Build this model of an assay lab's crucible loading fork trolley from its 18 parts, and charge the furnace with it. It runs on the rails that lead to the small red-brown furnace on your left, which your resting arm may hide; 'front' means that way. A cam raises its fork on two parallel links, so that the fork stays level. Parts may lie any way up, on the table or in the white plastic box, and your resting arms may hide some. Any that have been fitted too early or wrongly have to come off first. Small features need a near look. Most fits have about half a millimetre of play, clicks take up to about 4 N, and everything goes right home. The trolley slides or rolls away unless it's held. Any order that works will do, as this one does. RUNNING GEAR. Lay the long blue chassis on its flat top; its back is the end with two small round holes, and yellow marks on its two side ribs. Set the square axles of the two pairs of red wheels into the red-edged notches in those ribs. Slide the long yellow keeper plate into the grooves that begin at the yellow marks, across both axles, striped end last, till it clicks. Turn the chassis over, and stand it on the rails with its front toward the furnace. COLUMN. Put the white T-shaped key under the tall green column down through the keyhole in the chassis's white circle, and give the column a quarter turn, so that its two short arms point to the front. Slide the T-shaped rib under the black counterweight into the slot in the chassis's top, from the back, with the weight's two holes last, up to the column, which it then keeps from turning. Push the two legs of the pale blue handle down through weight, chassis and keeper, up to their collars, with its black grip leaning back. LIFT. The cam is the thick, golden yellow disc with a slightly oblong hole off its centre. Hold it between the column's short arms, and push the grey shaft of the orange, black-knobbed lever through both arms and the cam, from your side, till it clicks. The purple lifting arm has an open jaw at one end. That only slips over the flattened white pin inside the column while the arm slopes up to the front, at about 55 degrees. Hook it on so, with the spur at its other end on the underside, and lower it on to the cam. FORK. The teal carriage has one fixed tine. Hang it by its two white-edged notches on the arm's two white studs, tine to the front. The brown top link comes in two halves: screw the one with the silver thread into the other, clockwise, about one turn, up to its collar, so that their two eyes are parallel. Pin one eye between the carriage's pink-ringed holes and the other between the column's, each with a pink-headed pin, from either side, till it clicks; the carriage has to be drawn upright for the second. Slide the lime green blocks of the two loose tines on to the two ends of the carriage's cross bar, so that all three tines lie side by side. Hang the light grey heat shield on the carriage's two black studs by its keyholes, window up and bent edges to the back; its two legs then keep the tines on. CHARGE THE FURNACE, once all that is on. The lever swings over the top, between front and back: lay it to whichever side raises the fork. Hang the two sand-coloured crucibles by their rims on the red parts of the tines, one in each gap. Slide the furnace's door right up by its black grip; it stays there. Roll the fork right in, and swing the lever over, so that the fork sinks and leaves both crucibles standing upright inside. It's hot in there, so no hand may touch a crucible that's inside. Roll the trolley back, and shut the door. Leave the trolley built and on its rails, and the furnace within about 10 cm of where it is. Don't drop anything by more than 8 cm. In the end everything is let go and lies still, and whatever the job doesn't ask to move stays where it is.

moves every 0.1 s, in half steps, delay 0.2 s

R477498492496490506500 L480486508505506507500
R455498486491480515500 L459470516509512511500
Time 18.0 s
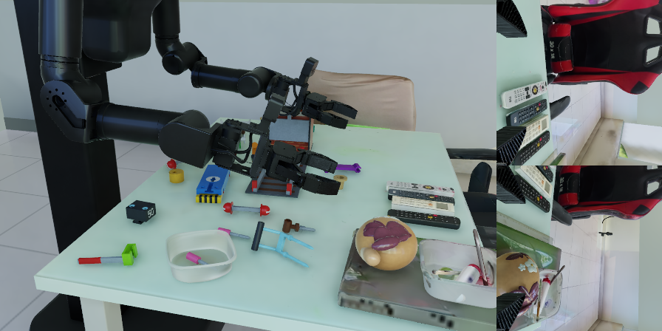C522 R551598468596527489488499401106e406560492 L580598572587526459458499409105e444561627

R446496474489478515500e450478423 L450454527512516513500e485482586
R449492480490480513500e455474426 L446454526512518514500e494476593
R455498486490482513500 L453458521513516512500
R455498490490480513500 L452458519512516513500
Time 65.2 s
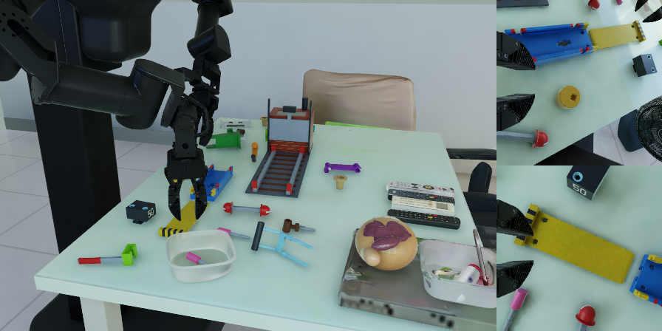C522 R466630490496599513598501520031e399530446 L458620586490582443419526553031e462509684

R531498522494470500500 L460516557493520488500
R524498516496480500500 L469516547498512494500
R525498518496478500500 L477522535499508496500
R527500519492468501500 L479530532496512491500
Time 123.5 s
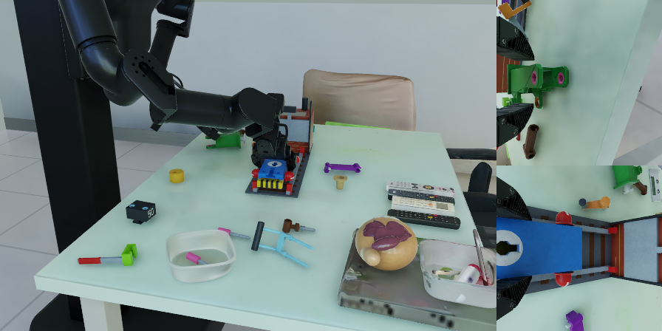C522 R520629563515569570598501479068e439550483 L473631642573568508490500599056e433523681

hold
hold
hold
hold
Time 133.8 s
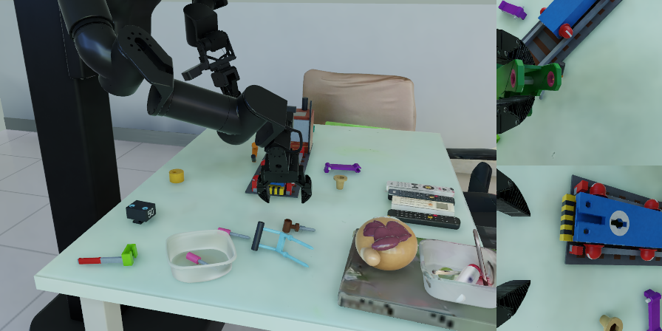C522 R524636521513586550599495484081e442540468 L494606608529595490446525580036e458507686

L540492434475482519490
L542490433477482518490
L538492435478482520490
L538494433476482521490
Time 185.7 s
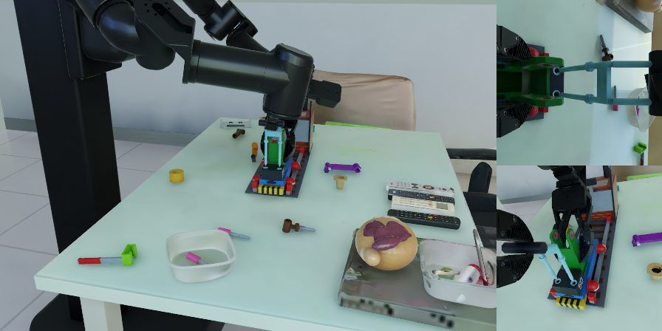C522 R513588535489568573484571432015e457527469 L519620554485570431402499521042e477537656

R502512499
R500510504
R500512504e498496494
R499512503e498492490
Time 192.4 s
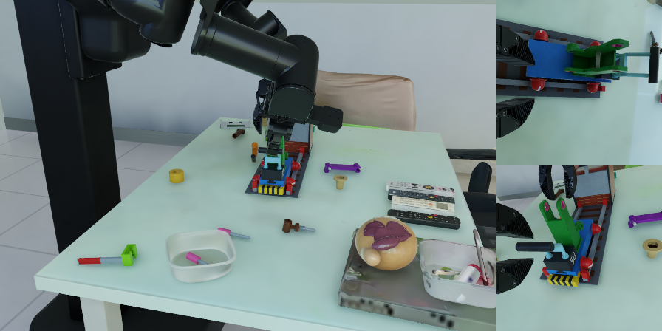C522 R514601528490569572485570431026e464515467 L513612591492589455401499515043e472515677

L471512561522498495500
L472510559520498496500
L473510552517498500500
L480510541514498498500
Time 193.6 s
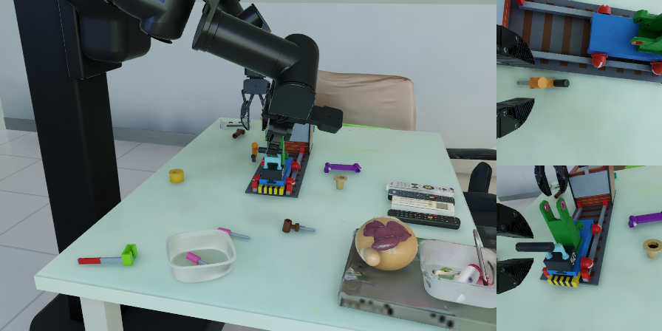C522 R514601529490568572485571431026e464514467 L505618612498598479401500512043e469508681

L495514498
L496508500
L496504501
L497504503
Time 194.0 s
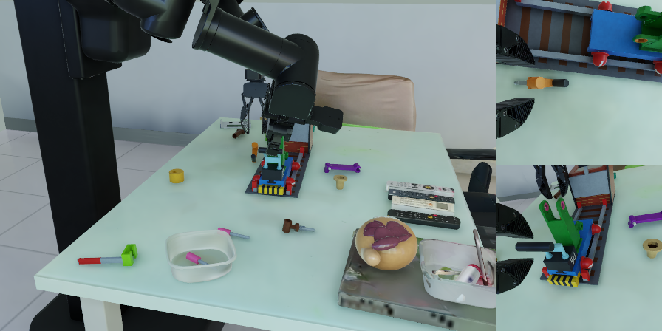C522 R514601529490569572485571431026e465514467 L505620611498598479401500512043e469510681

L496504501
L496504501
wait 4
L500518496
L500530494
L497530493
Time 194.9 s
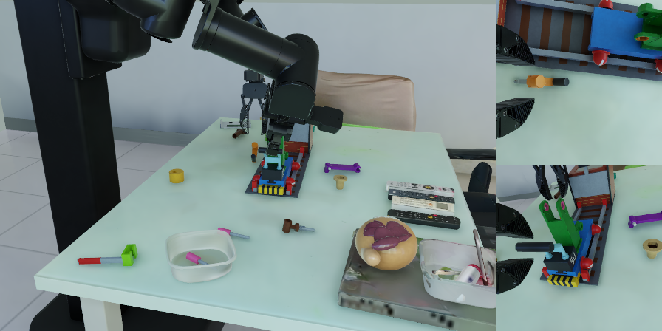C522 R514601529490568572485571431026e465513467 L505621611498598479401501512043e469511680

L498524494
L498522494
L499518496
L499516496
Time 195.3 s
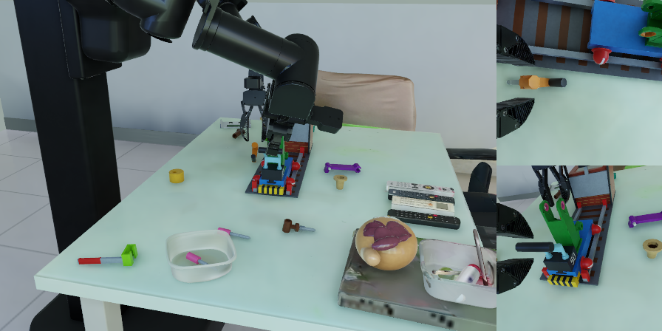C522 R514601529490568572485571431026e465513467 L505626610498598479401500512043e469515679

L501510497
L499510496
L501512497
L499514496
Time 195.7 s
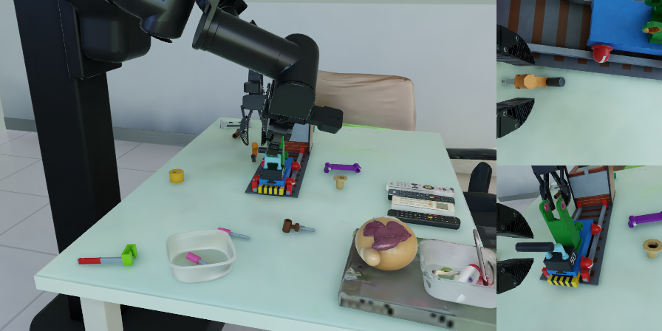C522 R514601529490568572485571431026e465513467 L505629610498598479401500511043e469517678

L499508498501500502460
L499502498501500502460
L502498499500500500468
L502500499500500500481
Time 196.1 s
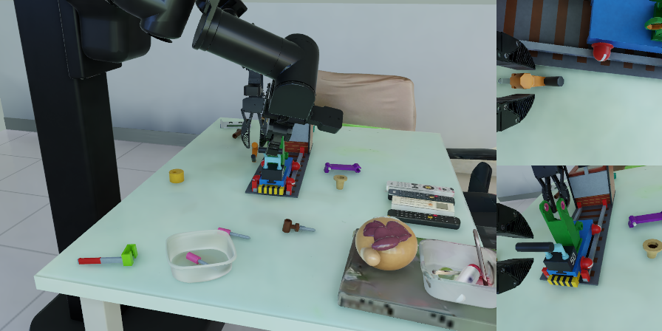C522 R514601529490568572485571431026e465513467 L504631609497598480401500512020e469518677

L500500500500500500481
L500498500500500500481
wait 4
L500474500
L500448500
L494454470499494498490
L481474443499486498490
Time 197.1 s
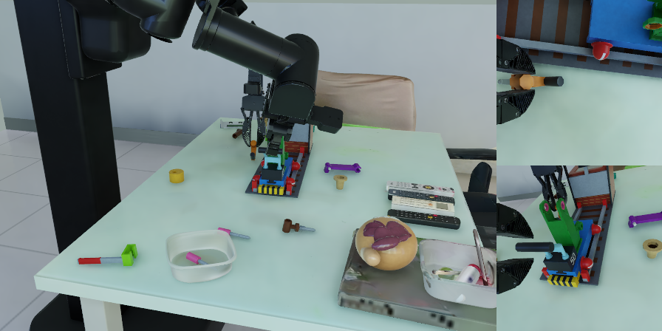C522 R514601529490568572485571431026e465513467 L504628609497598480401499511020e469518677

L472484431496488501490
L473490433498488501490
L475496432499484498490
L470496430496486501490
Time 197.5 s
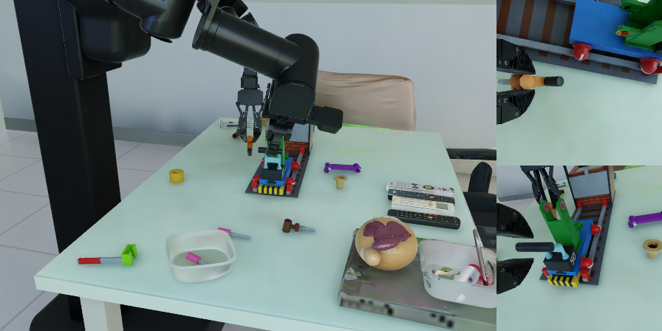C522 R514601529490568572485571431026e465513467 L500623600499598481400499503020e470522674

L470496432498486501490
L472498431500484500490
L468498431496486501490
L471498434498484501490
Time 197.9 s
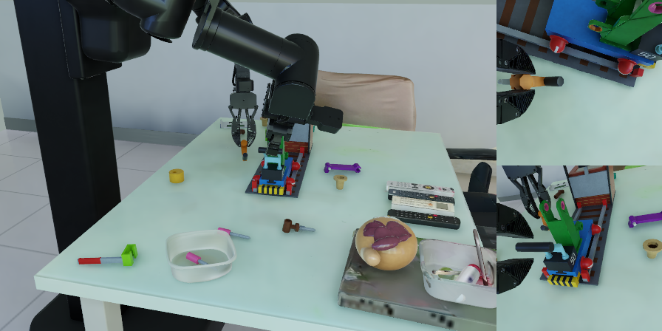C522 R514601529490568572485571431026e465513467 L495623588502598481400500491020e469534665

L469498433498484501490
L480496435500484500490
L486496434502482499490e534520439
L477496423500480500490e515532429
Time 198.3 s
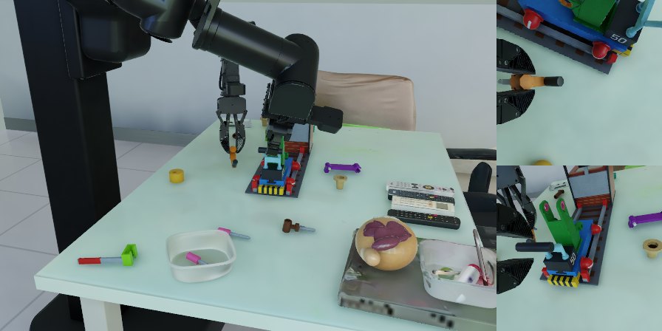C522 R514601529490568572485571431026e465513467 L488623575502598480402499482020e469544654

L472498425498482501490
L470502430499482503490
L467504434501482504490e486530439
L470506441501484504490e500516452
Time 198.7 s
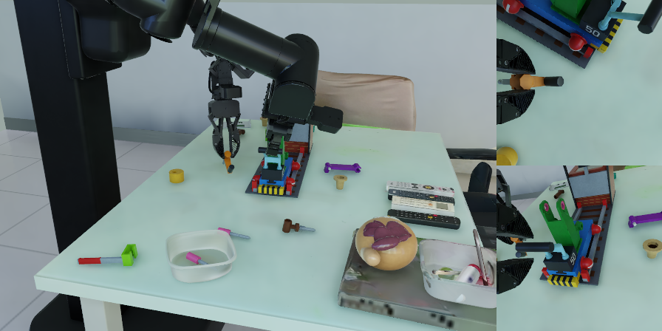C522 R514601529490568572485571431026e465513467 L484622562506598481405500470020e471549642

L474506446501488502490
L475506450500488500490
L475504454500488500490
L481504475501494502490e522492491
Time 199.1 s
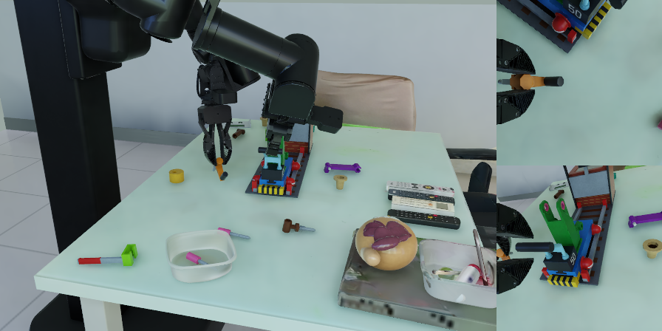C522 R514601529490568572485571431026e465513467 L478622548508598482409500458020e470553631

L485508480499496503490e533484497
L498514486502496499490
L489514483
L491510484500496500490
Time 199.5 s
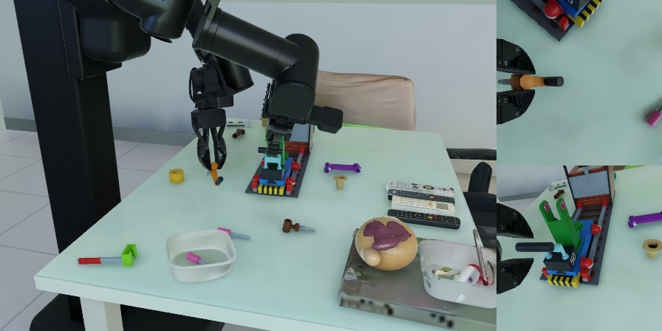C522 R514601529490568572485571431026e465513467 L475624544508598482411499454020e471553628

L496512491e513494499
L497516497e518490501
L501516504
L501516502
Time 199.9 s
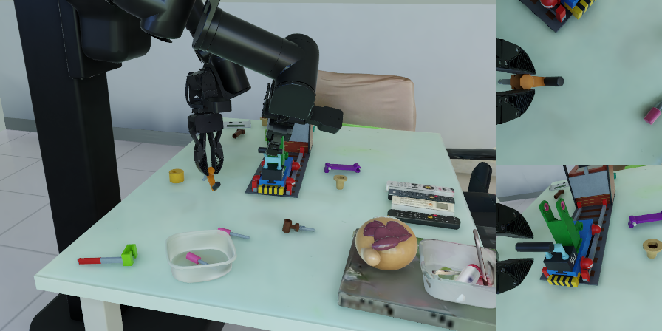C522 R514601529490568572485571431026e465513467 L474626541508598482412498453020e472553626

L499514503
L498508501
hold
hold
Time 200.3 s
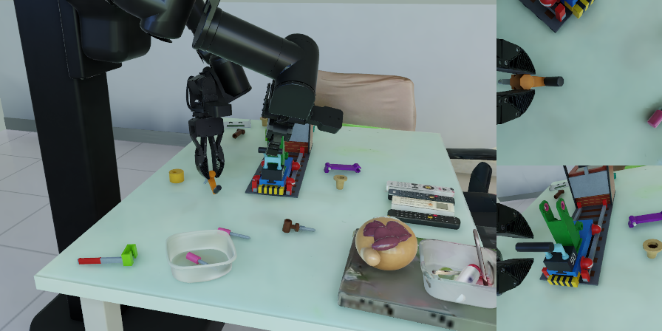C522 R514601529490568572485571431026e465513467 L474628541508598482412499453020e473553627

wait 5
L499506498
L501512497
L500510500
L500506500
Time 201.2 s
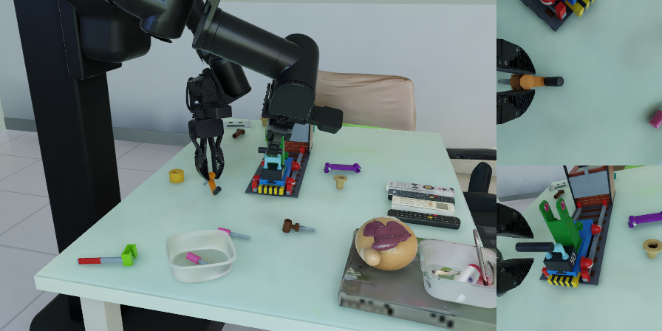C522 R514601529490568572485571431026e465513467 L474630541508598482412499453020e473553626

L500506500
L500506500
L500506500
L500500500
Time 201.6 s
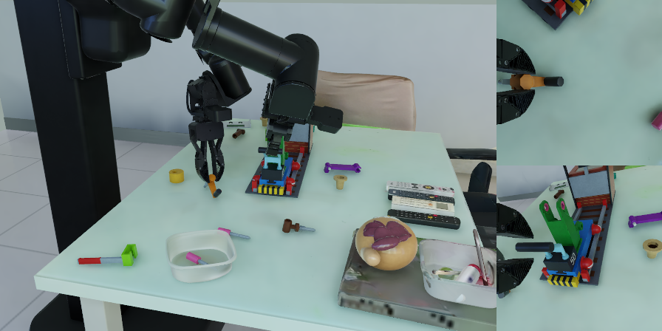C522 R514601529490568572485571431026e465513467 L474631541508598482412499453020e473553626

L500500500
hold
hold
hold
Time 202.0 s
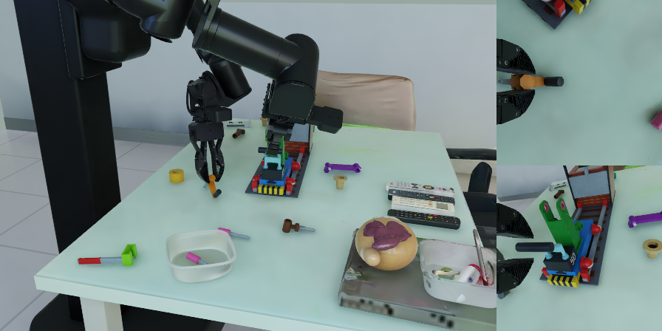C522 R514601529490568572485571431026e465513467 L474631541508598482412499452020e473553626

hold
L501500502500500500516
L501500502500500500516
L500500500500500500514
L500500500500500500506
hold
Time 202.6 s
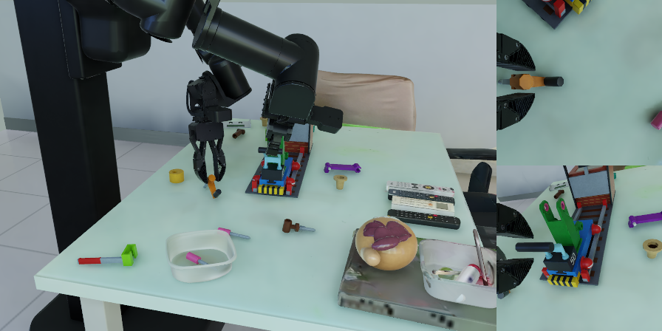C522 R514601529490568572485571431026e465513467 L474631541508598482412499452033e473553626

hold
hold
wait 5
R483484505496508495515 L498474505
R463470509492516490515 L496448510
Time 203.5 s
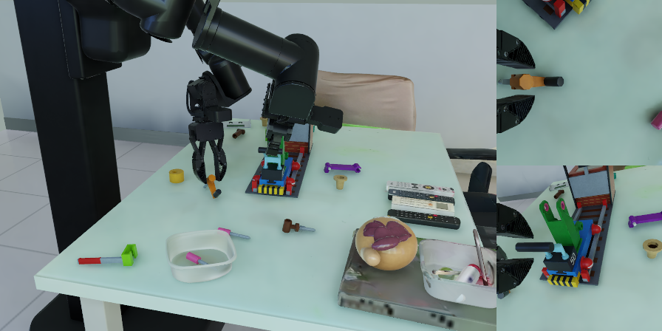C522 R514601529490568572485571431026e461513463 L474631541508598482412499452035e473553627

R437468508491520489512 L490454519488508498500
R427468517488522486505 L482472529477516496500
R444478516493512492500 L483488528486512497500
R441486520494512491500 L480492525484514498531
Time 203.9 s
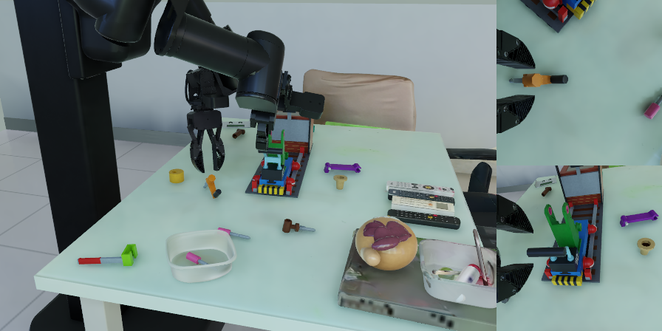C522 R508596529505574567480566428040e447513450 L472624544508597477410497456035e473551632

R442494512487524484500 L474496528475520497531
R442496512493514492500 L482500529486512497523
R440496518493514492500 L476498525485514500508
R442502511486524486500 L474496528475520497500
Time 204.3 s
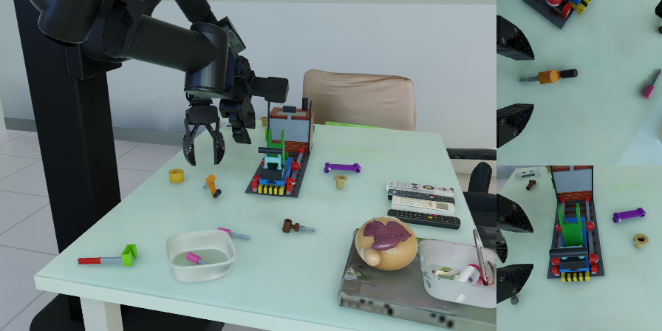C522 R496594533520578560477563426041e428512440 L468623550506593463406494468064e471545650

R438502518493512494500 L479500532488512496500
R441510520493512494500 L472500526487512499500
R445520507486524486500 L474496526478518498500
R437518519494514496500e455530507 L477504533487514501500
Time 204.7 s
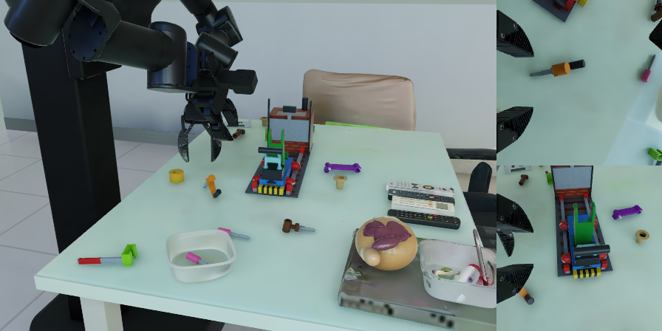C522 R490594533536580548473558423041e418514438 L465621553504586448403492479065e470537661

R441532520497512499500e464538512 L476502525487512501500
R457546506490518491500 L479498522481514497500
R440552516492514497500 L475506534487514499500
R447560517496510500500 L473508535485516500500
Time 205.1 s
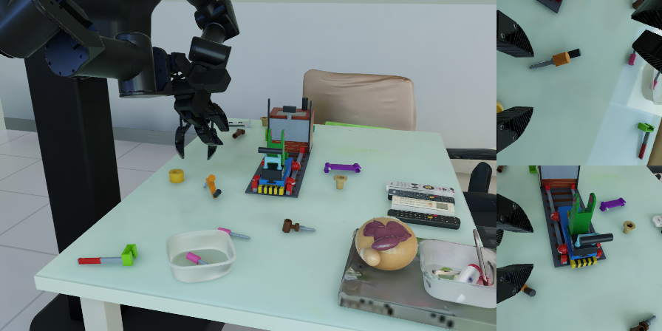C522 R481600535548580537467555423041e411521440 L461621559499578438401492491065e468529670

R460570508495510498500 L477508535480518497500
R469558504496508500500 L479512534487512499500
R471552503496506500500 L477516535485512500500
R477554503497506497500 L473516535478518498500
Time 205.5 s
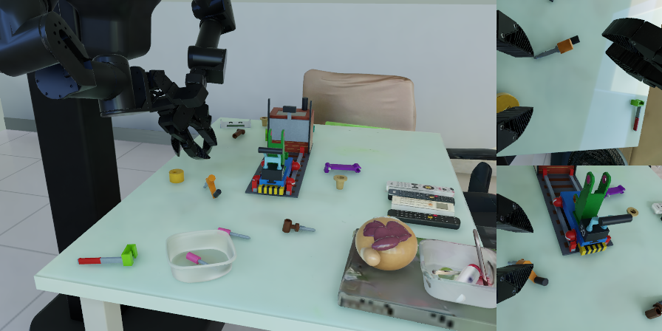C522 R474609537553579531464554424041e408529445 L457622563493571430400493503065e465524676

R476552503497506499500 L473534545480518497500
R481540501496504500500 L478536537484516498500
R488524503 L484528524491510499500
R492512501e488508507 L489522515491506499500
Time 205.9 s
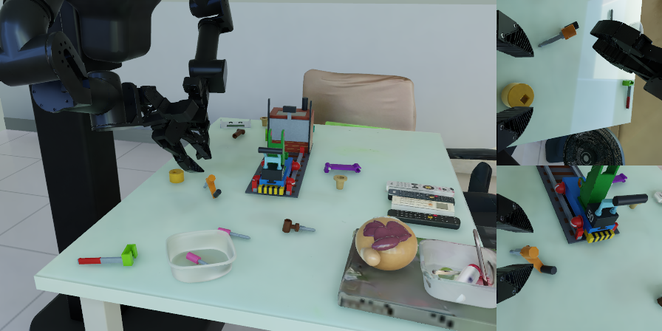C522 R471618538556578527462553424041e406534449 L452625570485559421401496516065e463523677

R497504499e488504503 L489520511491506499500
R497504497 L490522513496506500500
R498504494 L492516507496506500500
R498504494 L493510505
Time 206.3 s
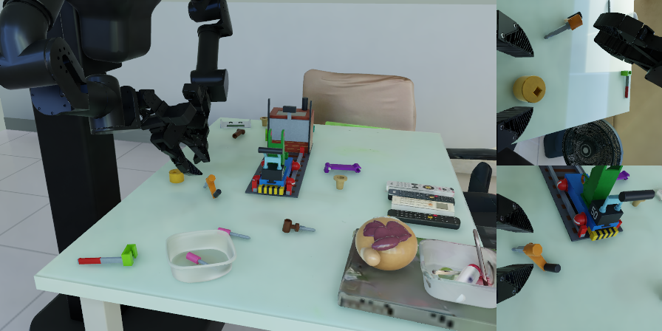C522 R470620539556579527462553424041e405536450 L450629573482554418402498521065e462527675

R499502496 L493510505496502500500
L493512505496504500500
L492514507496504500500
L493510505
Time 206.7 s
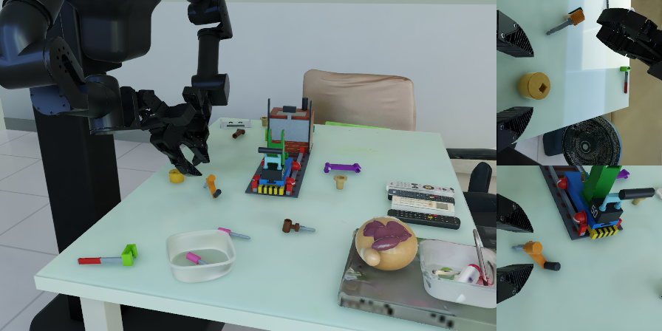C522 R469620538556579526462552424041e404536450 L449631574480552417403499524065e462529673

L494508502
hold
hold
hold
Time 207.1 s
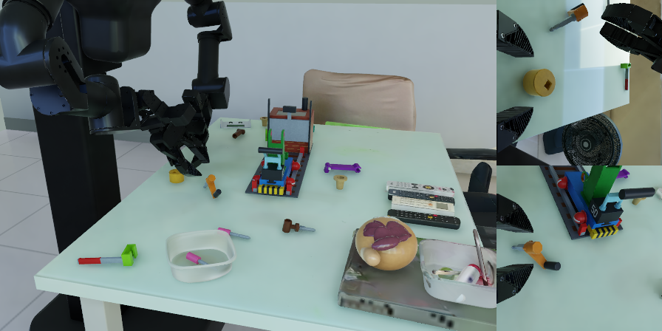C522 R469620538555579526462552424041e405536451 L449633575478551416403500525065e462532671

R509514505 L495506483498512501500
R517526510 L492512471498518501500
R519524514502502499500 L502510467497514499500
R517518510 L500512478499508498500
R512514508 L498512484
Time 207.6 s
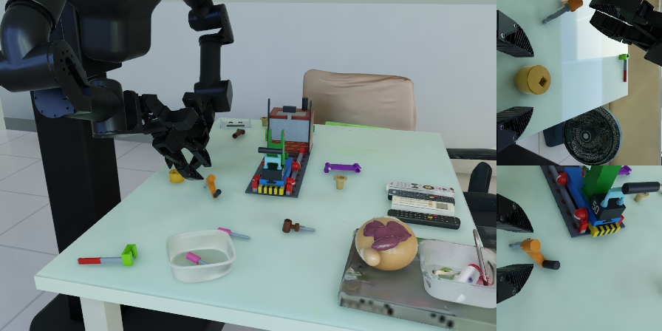C522 R471624539555579526461552424041e406538452 L447635571471549418406500534065e463534669

R511512506 L494510485500504500500
R511510506 L497508486
R509506507 L501506491
R509506507 L499506492
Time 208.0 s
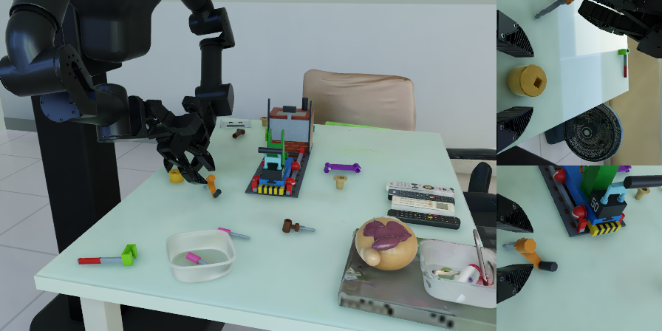C522 R473627540556579526461552424041e407540454 L446636568469549419407500536065e464537666

R509508507 L496508491
R511508506 L495508487
R509504505502500499460 L497506493502500499460
R506500504502500499460 L499502498502500499460
